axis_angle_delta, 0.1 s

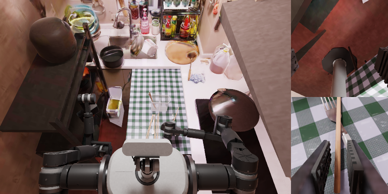R 469 -206 41, 61 -25 -75, -37 -93 1, 16. L 479 424 147, 1 0 -100, 65 -76 1, 80. Camera -132 1 1359, 56 1 -83, 0 -100 -1

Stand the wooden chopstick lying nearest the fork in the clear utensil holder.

right position: 0.0 0.0 -0.7; rotation: 0.11 0.99 -0.12 0.1; gripper: 1.6
